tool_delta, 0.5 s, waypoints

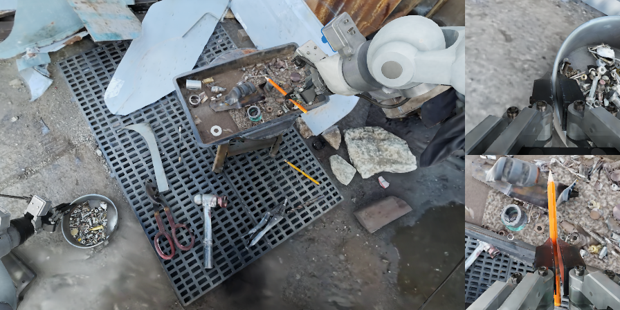R 206 607 371, -27 92 28, 70 -2 71, 6. L -351 997 186, 45 71 54, 86 -17 -49, 5. Camera 1006, 12 93 34, 99 -13 0

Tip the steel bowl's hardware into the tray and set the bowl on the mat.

R419500487508517491494 L507502494500500500495
